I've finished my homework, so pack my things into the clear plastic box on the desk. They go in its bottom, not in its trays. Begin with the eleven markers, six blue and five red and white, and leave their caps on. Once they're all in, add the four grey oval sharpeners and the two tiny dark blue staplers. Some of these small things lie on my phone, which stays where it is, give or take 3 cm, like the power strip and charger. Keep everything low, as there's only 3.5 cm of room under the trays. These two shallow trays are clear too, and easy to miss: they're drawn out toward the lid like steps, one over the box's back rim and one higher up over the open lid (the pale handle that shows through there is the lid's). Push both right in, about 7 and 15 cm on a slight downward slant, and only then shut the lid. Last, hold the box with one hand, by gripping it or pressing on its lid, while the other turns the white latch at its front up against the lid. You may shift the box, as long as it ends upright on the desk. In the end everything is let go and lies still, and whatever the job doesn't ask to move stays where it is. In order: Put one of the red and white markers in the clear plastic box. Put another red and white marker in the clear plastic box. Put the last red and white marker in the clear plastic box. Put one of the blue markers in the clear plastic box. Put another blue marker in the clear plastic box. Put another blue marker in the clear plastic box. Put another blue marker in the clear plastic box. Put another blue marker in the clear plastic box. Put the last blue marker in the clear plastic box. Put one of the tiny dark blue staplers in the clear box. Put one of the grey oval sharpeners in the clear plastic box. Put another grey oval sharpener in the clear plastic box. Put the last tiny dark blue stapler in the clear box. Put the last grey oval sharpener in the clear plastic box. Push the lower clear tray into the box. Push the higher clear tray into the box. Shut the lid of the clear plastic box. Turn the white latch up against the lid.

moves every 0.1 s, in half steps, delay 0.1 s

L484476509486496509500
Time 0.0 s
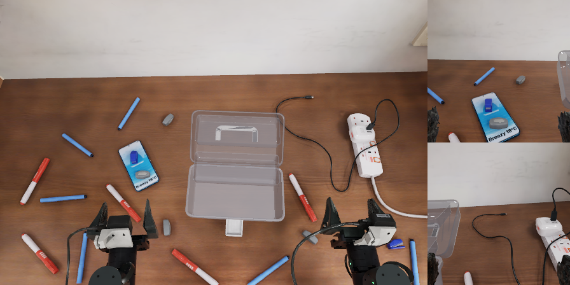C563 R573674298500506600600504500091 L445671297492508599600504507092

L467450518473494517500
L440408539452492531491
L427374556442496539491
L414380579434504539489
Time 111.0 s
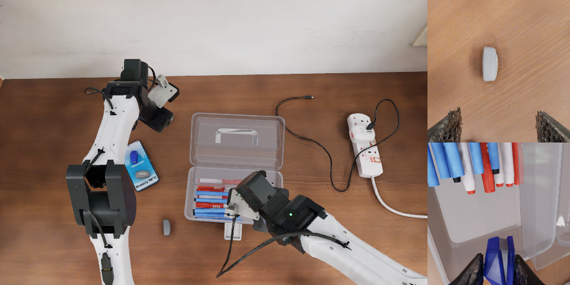C563 R528693303499591542515459590021 L457698370515594531580507440056

R539614512493490478490 L523578551499486486500
R542602508491494480490 L528562539502494492500
R536590506491496484490 L528550533504496494500
R532566496489498487490 L523524523
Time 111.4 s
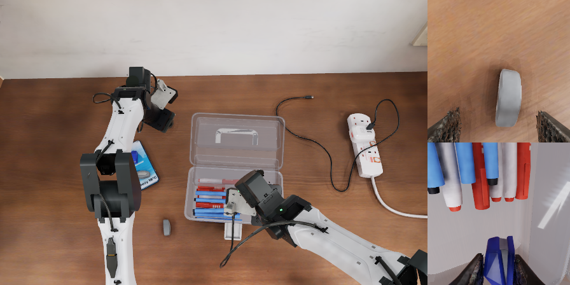C563 R528706311500589546507454589021 L455716379518594530586499449057

R527548487489498489490 L521504513
R519534485491498490490 L520498507
R517532483491498490490 L520498507
R517532483492498492490 L520498507
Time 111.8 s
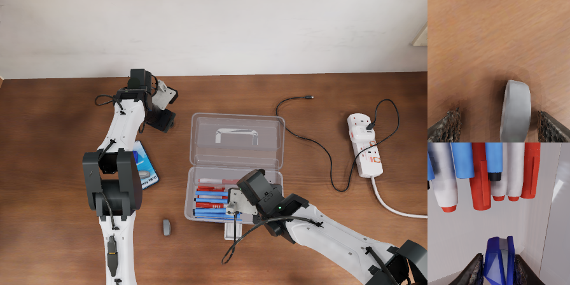C563 R529709312501589545505455589021 L455718380519593531587499451057

R517532483492498492490 L520498507
R515528487494500492490 L518498505
R510516493 L514498503
R504506498 L506498502
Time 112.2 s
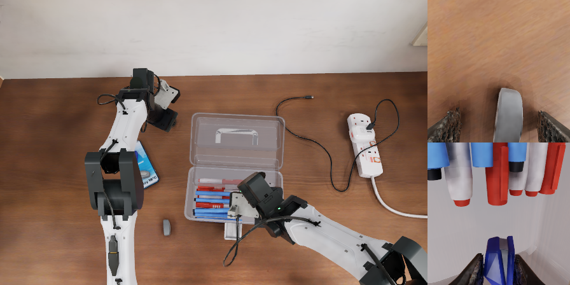C563 R531713310504591542503458591021 L458718381520593531587499450057

hold
hold
hold
R502500500500500500514 L498498500500500502460
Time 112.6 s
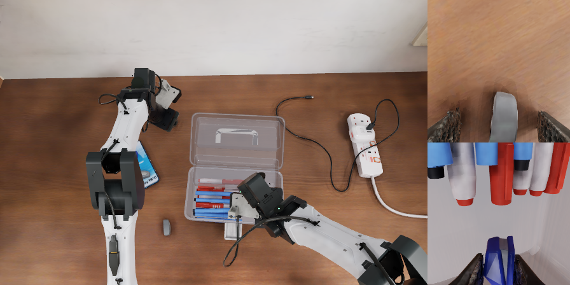C563 R531713310504591542503458591021 L458718381520593532587498450057

R502500500500500500512 L498500500500500502460
R495474488500500500509 L498466498500500502464
R489446479 L500434496498500502482
R480400469 L515390481500510508485
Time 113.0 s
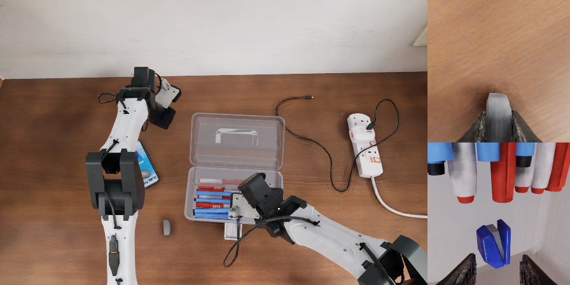C563 R532713309506591541503459591032 L458716380520593530587498450016

R464362470508500508500 L531358474507520514485
R487352473509526526500 L548340453509532520485
R517356477508556540500 L556308451517538523490
R567390471501592552505 L559292445523546525490
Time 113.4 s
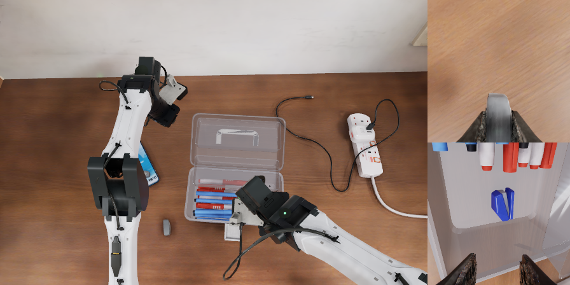C563 R534697300510593536506463593032 L465703373519596521582496442016

R595420471495616562505 L561300437525550527490
R608440466491630565505 L572354414522550529490
R610450458487632563500 L583404396518548529490
R604458457487630557500 L590444375509546528490
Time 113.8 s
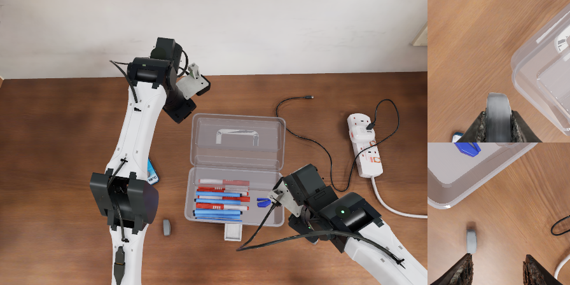C563 R555685294509596528565473571038 L479679361515596523564509424016

R598458461489628553500 L589466369505544528490
R571456474496606542500 L585488371505542528490
R549456487502582534500 L582500374507542528490
R516464499507548524500 L580514376507540526490
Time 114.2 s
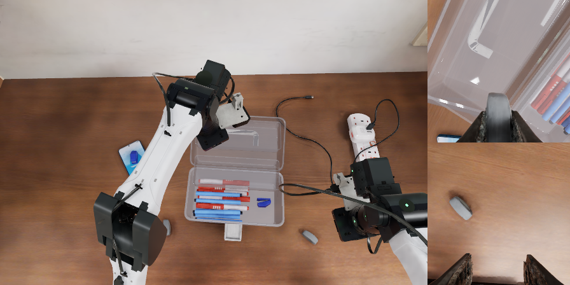C563 R574683286505599512599493515038 L499677339510598520541514410016

R496470506509524516500 L576522380507540524490
R486474507509508512500 L574530382505540524490
R486474509509504510500 L572534384505540524490
R488474509508504508500 L569544396507538520490
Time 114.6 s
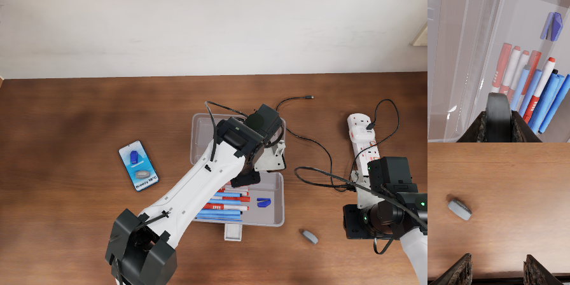C563 R576682285502599511600498501038 L514683319505598517518516403016

R488474509508502508500 L561552411507534518490
R492480506506502506500 L535574448507520514490
R494488502504500504500 L515596483505508510490
R496494500 L494608500501500512490
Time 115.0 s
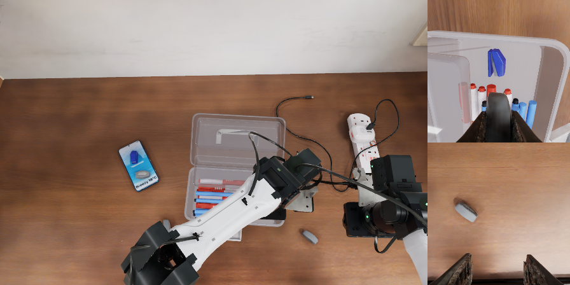C563 R575679286499599514600501500038 L531694302504598518494519402016

L482606507499498514490
L484584507501498512490
L486570507503498510490
L482546503503498510490
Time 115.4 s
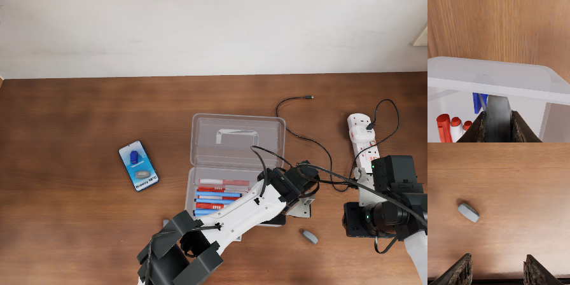C563 R574679286499599515600501499038 L533710303502598518494518402016

L478526501503498510490
L478512501502498508490
L478510501504498506490
L480510499502498506490
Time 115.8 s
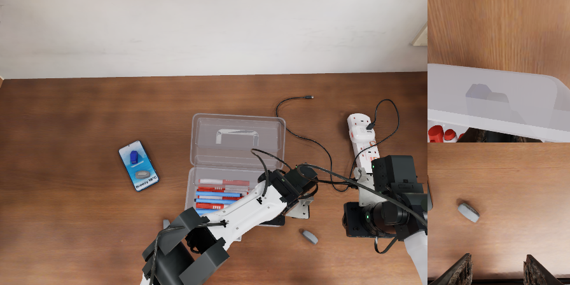C563 R574679286499599515600501499038 L533713304501598517494517402016

L478510497502498508490
L478508497502498508490
L478508497502498508490
L478508497500498508490
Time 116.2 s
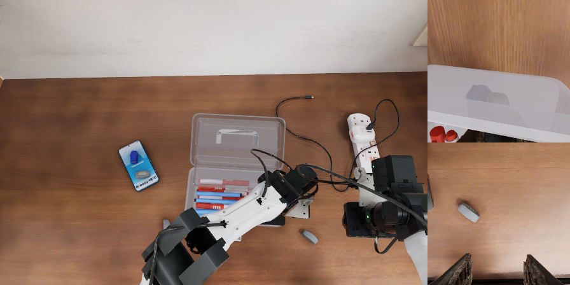C563 R574679286499599515600501499038 L533713304501598519494519402016

L478508497500498508490
L478508497500498508490
L477502489494498508490
L477494483490498509490
L483504483490498507490
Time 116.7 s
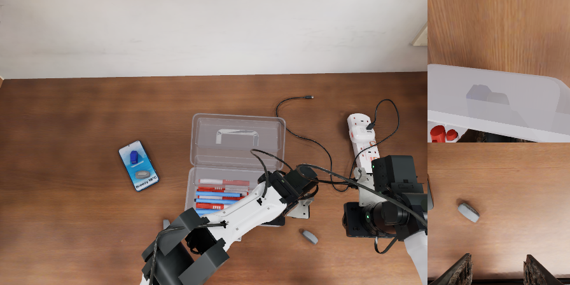C563 R574679286499599515600501499038 L532713303500598518493518402016

L493512490492498500490
L500510496
L502508498
L504504508506500496490
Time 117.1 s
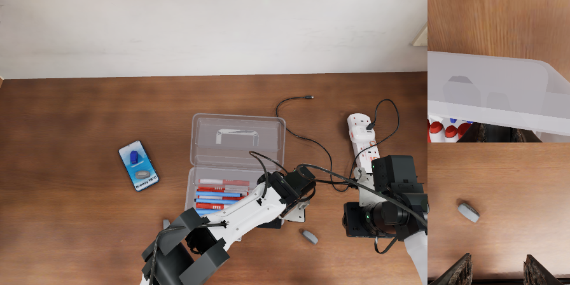C563 R574679286499599515600501499038 L530714301496599515493515401016

L507502518514500495490
L503500522520500497490
L503490528526500497490
L502486534526500499490
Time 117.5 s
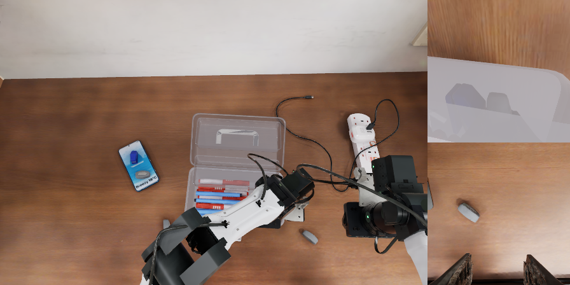C563 R574679286499599515600501499038 L530717304498598521494521402016

L496486534522500501490
L495486526516500501490
L497488514510502501490
L499488510508502500490
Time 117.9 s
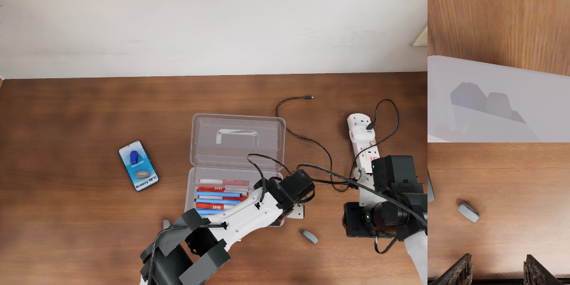C563 R574679286499599515600501499038 L531717307498596529495529404016

L498488508506502500490
L498488508
L498488508
L498488508
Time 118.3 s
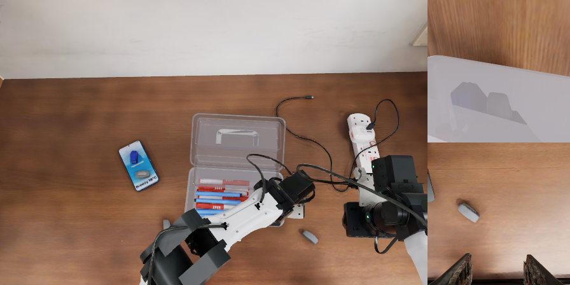C563 R574679286499599515600501499038 L531717307498595530495530405016

L498488508
L500488506
L502488504
L502488504
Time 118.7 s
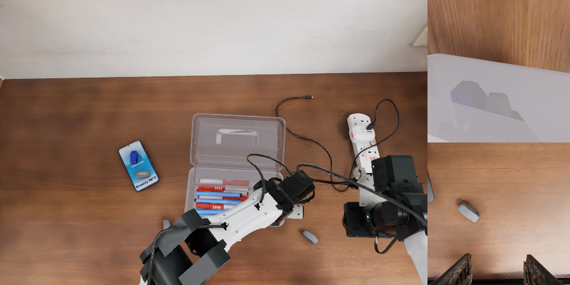C563 R574679286499599515600501499038 L530717308498595531493531405016

L504490504
L504490504
L504492504
L502494502
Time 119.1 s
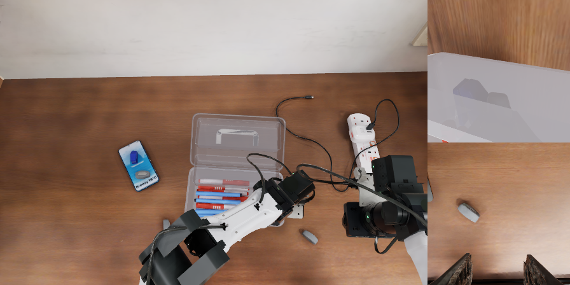C563 R574679286499599515600501499038 L530716308498595532493532405016

L502496502
L502496502
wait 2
L502498500500500498514
L502498500500500498507
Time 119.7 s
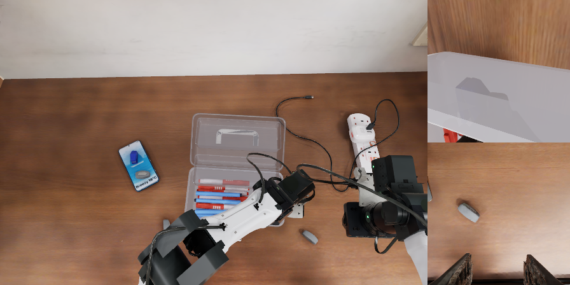C563 R574679286499599515600501499038 L530715308498595532493532405016

L502500500
L504502498
L504504496
L504504496
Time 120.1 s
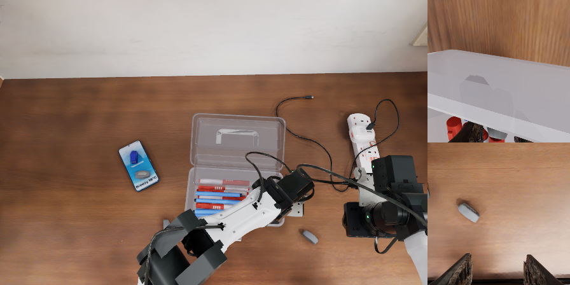C563 R574679286499599515600501499038 L530715309499595533494533406022

L504504496
L499486488496500500500
L495466480492500500500
L496434468480500501500
L506406464470500498500
L519380471465498490500
L521368475463496488500
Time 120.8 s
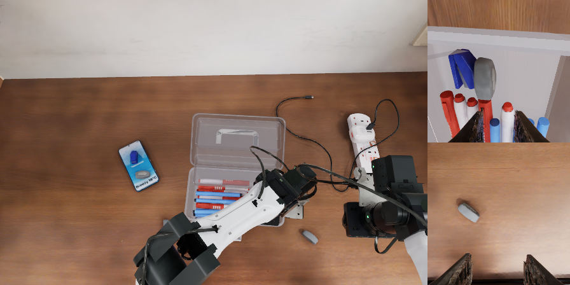C563 R574679286499599515600501499038 L527705303493598520492520402022

L475394481473462483504
L435432483481428483500
L383474476481396489509
L359486475486380493507
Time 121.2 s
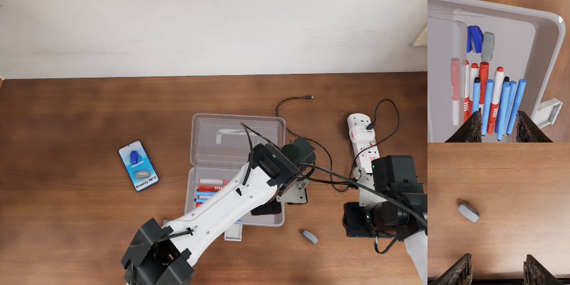C563 R574679286499599515600501499038 L521687302498600508512508401027

L350500474488374493509
L351512476490374495506
L353522476490374495509
L353526478490372497506
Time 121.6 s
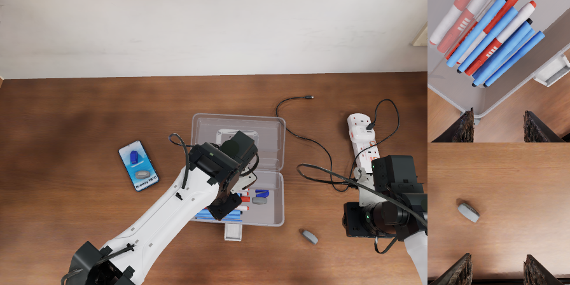C563 R574679286499599515600501499038 L498684301498600503563504422037

L355530477490378497508
L359534479490382497506
L395548479492396496507
L431562482492408498505
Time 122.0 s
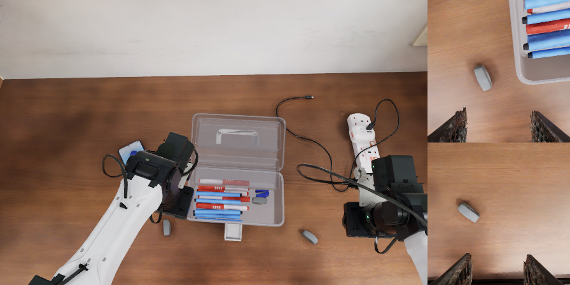C563 R574679286499599515600501499038 L468688299499600500599501483049

L469570482490440499500
L485574483490464499500
L493552484490484501500
L495534482488490501500
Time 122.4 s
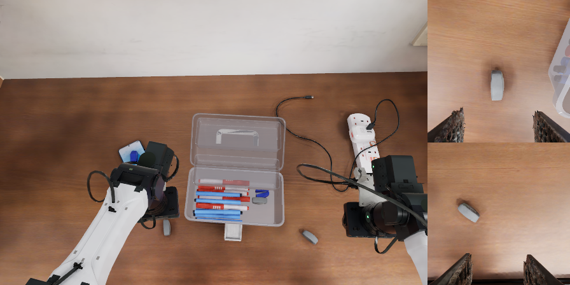C563 R574679286499599515600501499038 L462697299500600501599500513052

L497524486490494501500
L497522488490494501500
L497522486490496501500
L497520488490496501500
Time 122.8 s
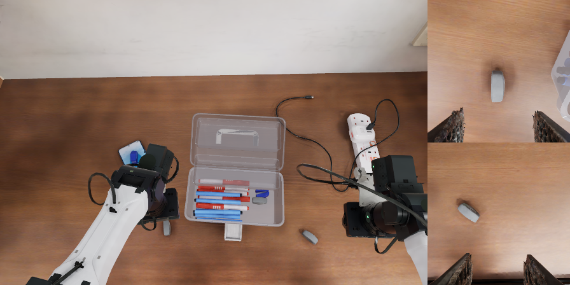C563 R574679286499599515600501499038 L462698299500600501599500514052

L497518490490496501500
L498512494494498500500
L500506496
hold
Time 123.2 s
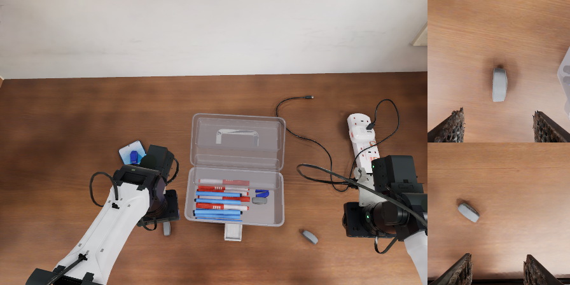C563 R574679286499599515600501499038 L461701298500600497599500516052

hold
hold
L502524492500500500490
L505548484500500500490
L507568476498500502488
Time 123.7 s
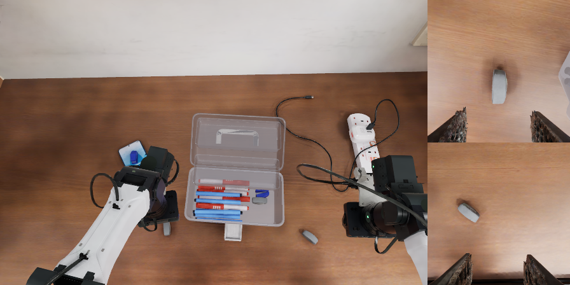C563 R574679286499599515600501499038 L461703297501600497599500516045

L509572476496500502492
L507566484
L505558490
L504534494
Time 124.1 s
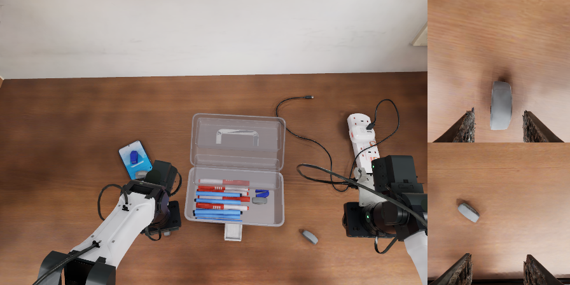C563 R574679286499599515600501499038 L461715294500600496598500518036

L504514496
L504502500
L504500502
L504500502
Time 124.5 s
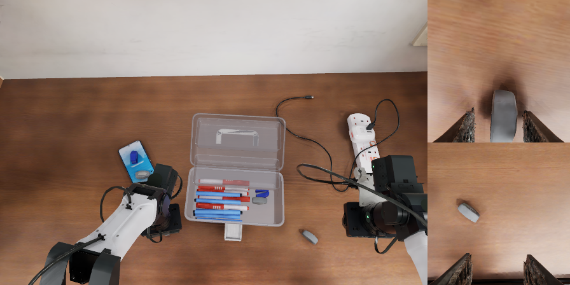C563 R574679286499599515600501499038 L461718294500600495598501518036

L504500502
L504500502
hold
hold
hold
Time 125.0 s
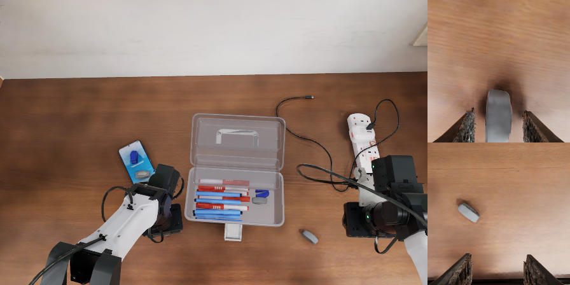C563 R574679286499599515600501499038 L462718294500600496599500517036

hold
L500500500502500500465
L500500500502500500465
L498500498500500500486
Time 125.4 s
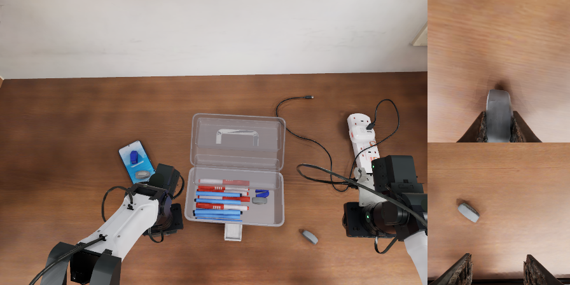C563 R574679286499599515600501499038 L462718294501600497599500517015

L498500496498500500486
L498500496498500500486
L498468496
L498436496
L507388512506508500490
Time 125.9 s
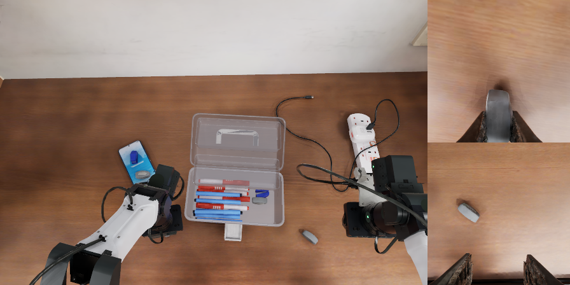C563 R574679286499599515600501499038 L462717291499600492599502517016

L518348541520516495490
L549358548526558493490
L572386542528596493490
L612426536524620499490
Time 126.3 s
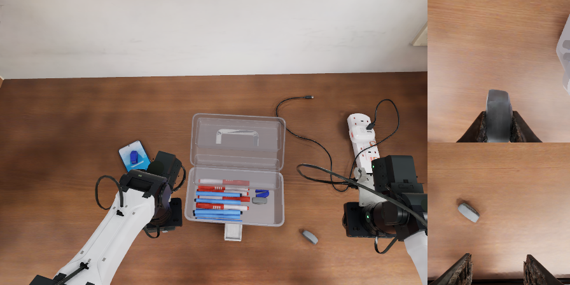C563 R574679286499599515600501499038 L466698293499600495600501502016

L638448533522626503490
L654466536520630507490
L654478534519632511490
L656480538521634515490
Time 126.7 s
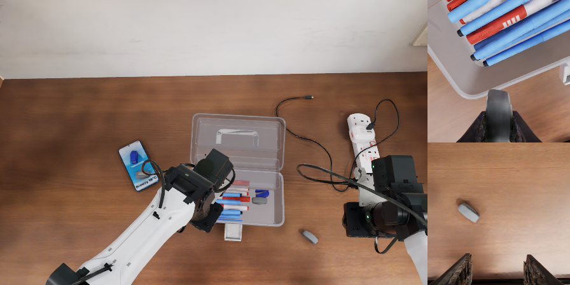C563 R574679286499599515600501499038 L491692295498600504580503440016

L660478542523638515490
L648492542523630515490
L630508541521622517490
L590544539517584511490
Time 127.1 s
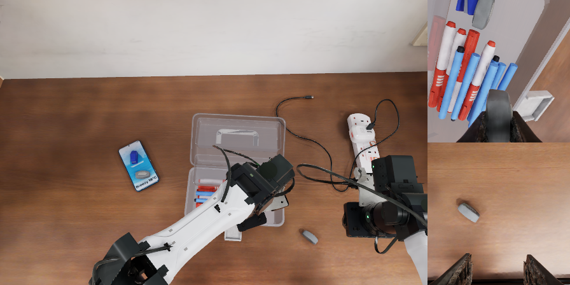C563 R574679286499599515600501499038 L517693297497599512524513404016

L560570537512550505490
L532576528506524504490
L513580519502512506490
L507572514502508506490
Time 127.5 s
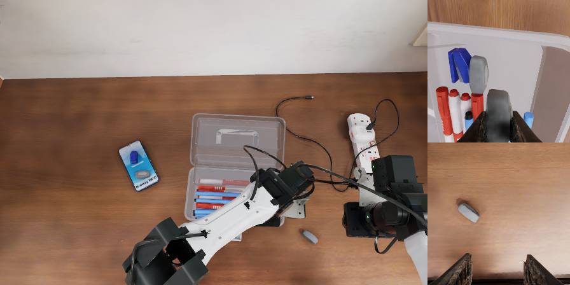C563 R574679286499599515600501499038 L528705301499598518497518402016

L509564512502506504490
L505536510
L502516508
L502502508
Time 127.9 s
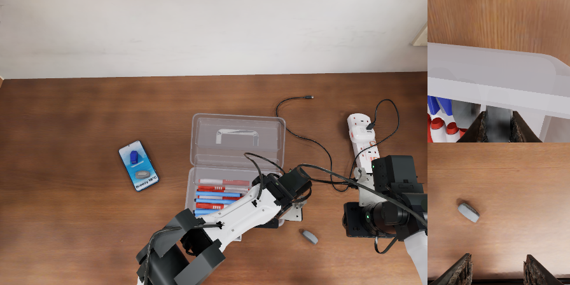C563 R574679286499599515600501499038 L528715302498598518495518402016

L502500508
L502500508
L502500508
L502500506
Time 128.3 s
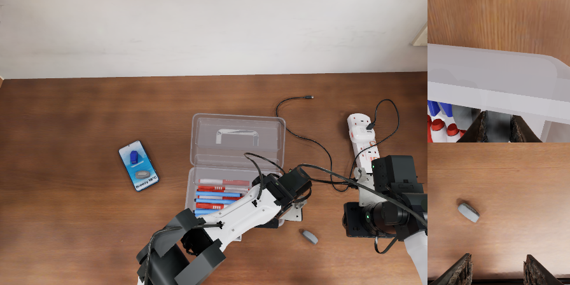C563 R574679286499599515600501499038 L529715303498598518495518402016

hold
hold
hold
hold
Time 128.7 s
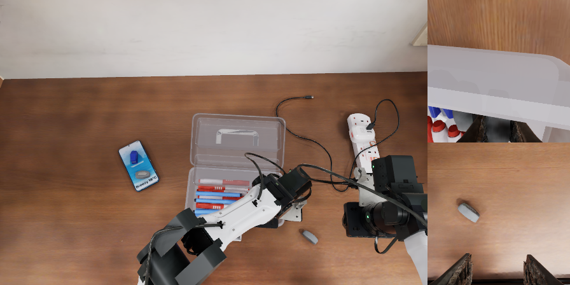C563 R574679286499599515600501499038 L529715303498598519493519402016

L502496502
L502496502
hold
L502498502
L502496502
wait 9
L502498500500500498514
L500498500500500500507
hold
hold
hold
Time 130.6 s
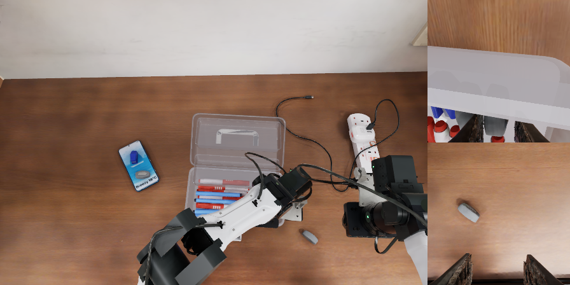C563 R574679286499599515600501499038 L529715303498598519493519402023

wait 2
L496474496
L490448493
R490522497502476502507 L487408489
R480544491502450504507 L489372489504500494500
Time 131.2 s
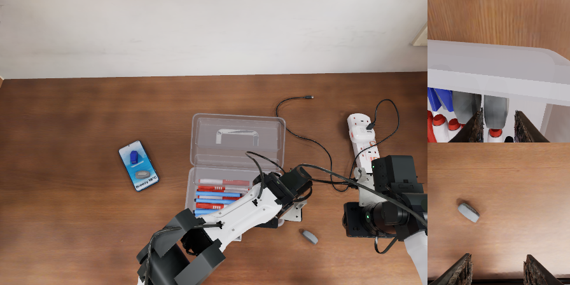C563 R574679286499599515600501500040 L527713302495598517493516402023

R465582480504410506511 L474350505505486488500
R450608471504382508508 L453350518505472484500
R442620469506374508510 L412392545499444482508
R440620471510376507507 L383430566495422480508
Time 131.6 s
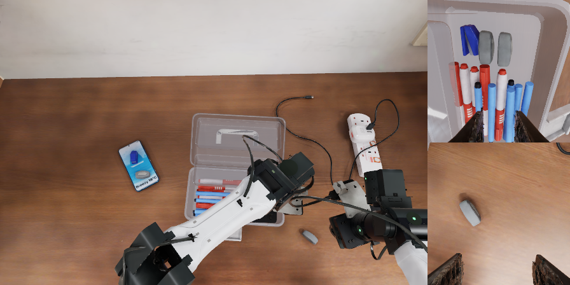C563 R571691286491598519592501539053 L521691302496598518500518402024

R447618481506412508500 L365466571491414480509
R451618488500444506500 L363482567489416481505
R459606490492472506500 L365486559489418481507
R469596484488486505500 L365490555489418483505
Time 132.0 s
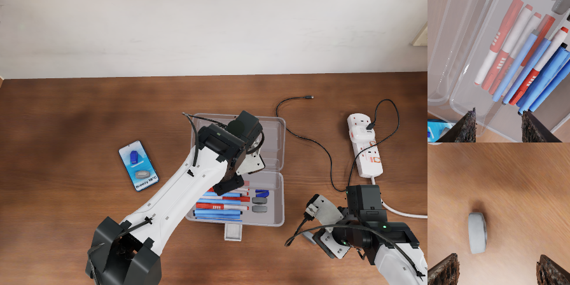C563 R565708288482596521568497573058 L498686318496599514543514411035

R479562479488494505500 L369496557489416485507
R487536475488498505500 L371500563491414484505
R491520476490500505500 L373524567489414485508
R491518480492500504500 L373546563485414487506
